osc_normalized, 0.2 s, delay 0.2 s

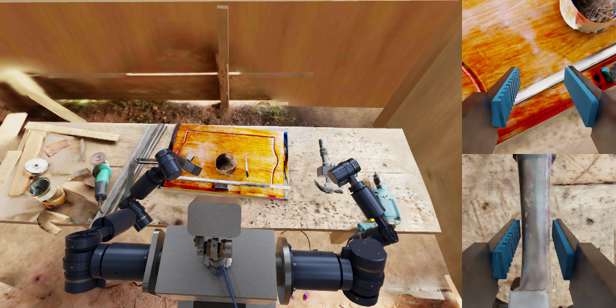R 516 -502 68, 36 -1 -93, -2 -100 1, 29. L 499 183 142, 37 -21 -91, -49 -87 0, 40. Camera -130 -48 1226, 55 4 -83, 5 -100 -1

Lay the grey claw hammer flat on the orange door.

[0.074, 0.304, 0.016, -0.001, -0.009, 0.027, 1.00, 0.000, 0.000, 0.000, 0.000, 0.000, 0.000, 0.13]
